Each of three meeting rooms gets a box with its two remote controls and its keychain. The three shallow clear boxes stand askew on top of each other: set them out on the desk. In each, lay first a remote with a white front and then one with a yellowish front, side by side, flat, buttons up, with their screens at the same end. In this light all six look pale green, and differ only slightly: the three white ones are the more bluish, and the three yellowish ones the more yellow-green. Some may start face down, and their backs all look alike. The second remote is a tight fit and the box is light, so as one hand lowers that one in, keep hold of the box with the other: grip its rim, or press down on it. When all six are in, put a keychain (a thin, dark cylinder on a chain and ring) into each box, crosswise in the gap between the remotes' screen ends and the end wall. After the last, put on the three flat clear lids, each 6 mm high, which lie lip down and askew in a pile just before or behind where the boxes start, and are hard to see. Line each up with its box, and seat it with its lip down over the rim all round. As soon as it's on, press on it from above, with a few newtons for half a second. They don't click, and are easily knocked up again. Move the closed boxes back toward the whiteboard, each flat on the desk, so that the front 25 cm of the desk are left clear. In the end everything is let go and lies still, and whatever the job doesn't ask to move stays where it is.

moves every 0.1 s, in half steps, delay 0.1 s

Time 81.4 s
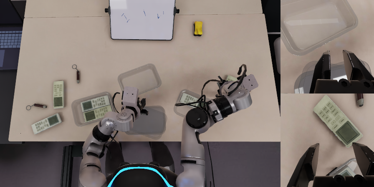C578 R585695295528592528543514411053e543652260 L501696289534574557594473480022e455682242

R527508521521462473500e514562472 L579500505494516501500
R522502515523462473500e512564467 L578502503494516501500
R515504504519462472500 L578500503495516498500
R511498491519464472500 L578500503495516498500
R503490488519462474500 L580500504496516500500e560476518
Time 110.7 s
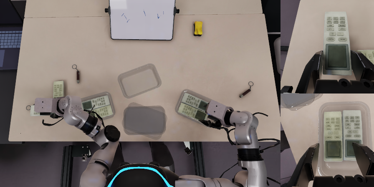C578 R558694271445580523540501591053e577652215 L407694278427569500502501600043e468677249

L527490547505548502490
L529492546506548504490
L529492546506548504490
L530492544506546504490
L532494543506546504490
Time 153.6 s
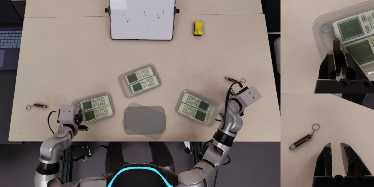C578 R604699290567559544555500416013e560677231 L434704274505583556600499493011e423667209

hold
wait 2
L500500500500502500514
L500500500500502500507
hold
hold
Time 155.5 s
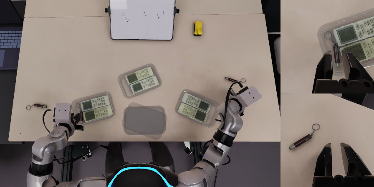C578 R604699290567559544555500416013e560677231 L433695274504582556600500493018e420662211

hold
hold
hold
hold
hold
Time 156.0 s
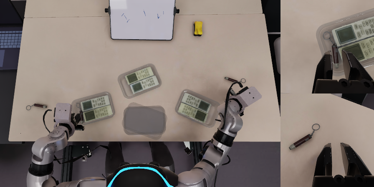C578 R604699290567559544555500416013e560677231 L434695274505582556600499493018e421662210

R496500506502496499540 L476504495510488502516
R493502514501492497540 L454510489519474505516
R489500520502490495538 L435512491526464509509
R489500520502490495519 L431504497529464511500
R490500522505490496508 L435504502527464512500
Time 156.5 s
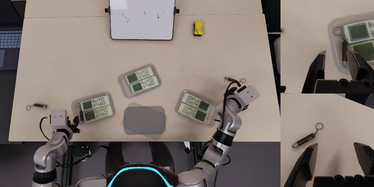C578 R603699292566558547558499419061e560677231 L427698271496577563600499508034e424667203

R488502523503490497500 L438508503524462511500
R489502520503490497500 L444510507520460511500
R487502521503490497500 L449516507516460511500
R488500523505488496500 L455520511512458508500
R490500522505490496500 L458518514509458507500
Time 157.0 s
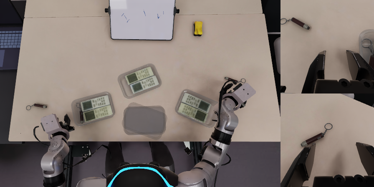C578 R601700296564556553564500423065e560677231 L415700272471566570593502537034e430675199

R488500523503490497500 L463518514506458504500
R489500520503490497500 L463516514504458505500
R487500521503490497500 L466512517501458502500
R490498522505490496500 L469510518498456501500
R492498521505490496500 L472506516497458497500
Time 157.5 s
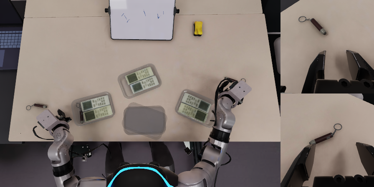C578 R598701300560553559570500429065e560677231 L406703277448561560575500566034e435682208

R490498522505490496500 L473506514494458496500
R490496522505490496500 L474500516494458496500
R490496522505492496500 L474496516493458494500
R494496516503494497500 L484498509494474496500
R493496514503494497500 L485496506496476495500
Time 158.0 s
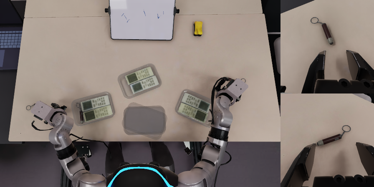C578 R596702303557551564575500434065e560677232 L400702281435565539551499586034e439684222

R491498515504494498500 L489494509496478495500
R493496514504494498500 L491488515498476494500
R496496511 L494494507497486497500
R496496511 L494492507497486499500
R496494511503496497500 L494490511497486499500
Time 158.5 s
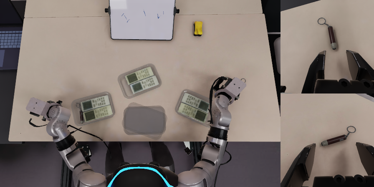C578 R595702305555550567577500436065e560676232 L397702281433569526536500593034e440682230

R495494513503496497500 L494484516498482496500
R494496511503496497500 L490486513497482497500
R497498508 L493486509497488499500
R497496508 L496490506e511496519
R498496505 L501490508e512500512
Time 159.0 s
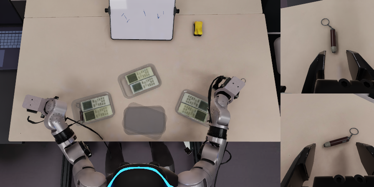C578 R594702306555548568578499438065e559676233 L395701282434573516524500597034e440679236

R498496505 L502488510501504506500
R498496505 L503486512501504506500
R498494505 L506488513502504506500
R497496503 L505490511
L503494507
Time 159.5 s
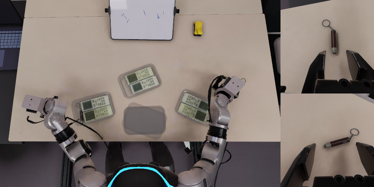C578 R594702307555548569579499438065e559676233 L395700283433572516523501597034e441679237

L504496505
L503498503
hold
hold
hold
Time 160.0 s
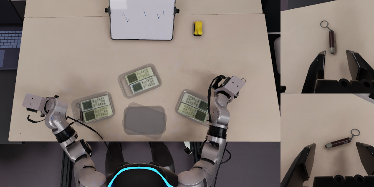C578 R594702307554548569579500438065e559676233 L395699283432572517524500597034e441679237

hold
L483516501500496500500
L470530500500494500500
L471528497498494501500
L473526499
L476524500
L475524498498496501500
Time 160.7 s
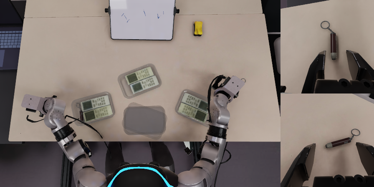C578 R594702307554548569579500438065e559676233 L391704284432572515522500598034e440678237

L482516499
L484512498
L486512497
L484512498
L485512500
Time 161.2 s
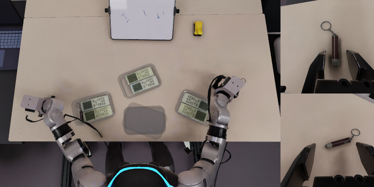C578 R594702307554548569579500438065e559676233 L388708284432572514521501598034e439677238

L485512500
L487510499
L490504498
L494502496
L497500497
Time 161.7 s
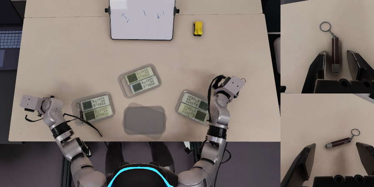C578 R594702307554548569579500438065e559676233 L386710285432572514521501598034e438676239

L497500497
L496500495
L496500495
L497500497
L497500497
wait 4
L500500500500500500466
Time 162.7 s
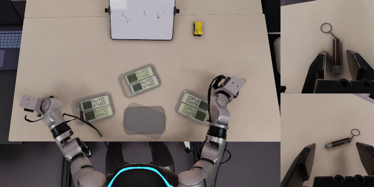C578 R594701307554548569579500438065e559676233 L386710284431571513520501598034e438675239

L500500500500500500466
L500500500500500500481
L500500500500500500490
L500500500500500500490
L500500500500500500490
L500478500
L500454500
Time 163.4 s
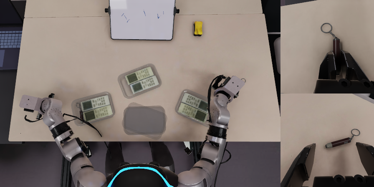C578 R594701307554548569579500438065e559676233 L386710284431571513520501598011e438676239

L523436508504508498490
L546432515509516496490
L569452524512526497490
L580474524512530497490
L574484525510528498490
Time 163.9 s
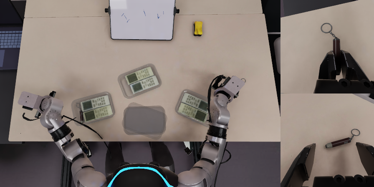C578 R594701307554548569579500438065e559676233 L393699286433571522530499595011e439677238

L574486525510530498490
L581492526507532497490
L578498523507530495490
L580498524507530495490
L582498523507532495490
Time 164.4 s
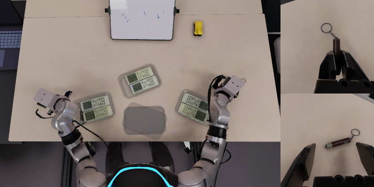C578 R594701307554548569579500438065e559676233 L409697291441570540550493587011e445682236

L579500522506530493490e536514502
L579500522504530494490e538512507
L581498521503532492490
L572494519502528495490
L579494522501530493490
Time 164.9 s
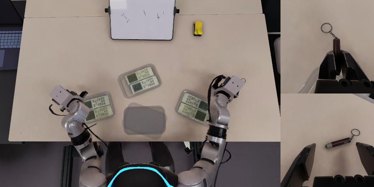C578 R594701307554548569579500438065e559676233 L425697295454571553567489574011e451685236

L587496525500532491490
L586496524500532491490
L588496523500532491490
L590496522500534491490
L590496522500532491490
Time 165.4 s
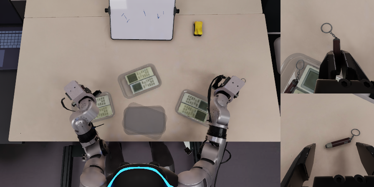C578 R594701307554548569579500438065e559676233 L441697299469573560580486558011e456685238

L594498520498532490490
L596498520496532491490
L598498521494532492490
L571498513495522493490
L571498508495520493490
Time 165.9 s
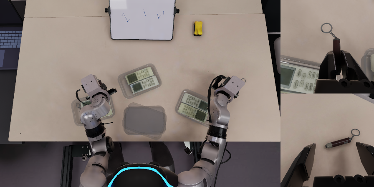C578 R594701307554548569579500438065e559676233 L458696304485576564590483541011e462683242

L580498509495522493490
L594496510494526492490
L570498507495520493490
L561498504496518495490
L557496501496516495490
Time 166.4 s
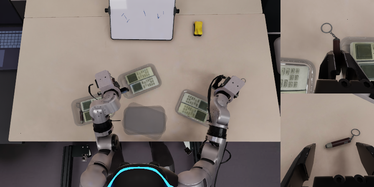C578 R594701307554548569579500438065e559676233 L471696305495579562593482531011e467681244

L557496501498514494490
L550496500498512494490
L542494501498510496490
L538494501498510496490
L535496500499508498490
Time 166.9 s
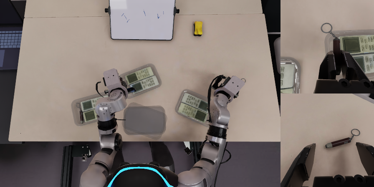C578 R594701307554548569579500438065e559676233 L479696305501580560595481525011e470680246

L535494500498508496490
L536492502498508496490
L533494501498508496490
L528496499500508496490
L522494499501506497490
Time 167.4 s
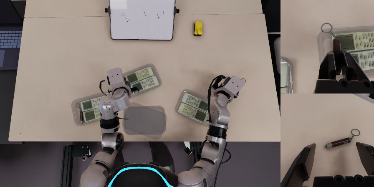C578 R594701307554548569579500438065e559676233 L482696306502581558596482522011e471679246

L520494500501506497490
L518494501
L520494500
L518492501
L513494499
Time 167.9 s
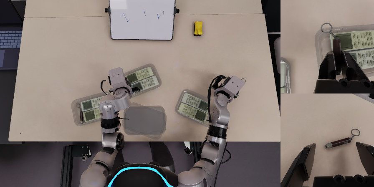C578 R594701307554548569579500438065e559676233 L484696306503581558596481521011e471679247

L508496499
L506498499
hold
hold
hold
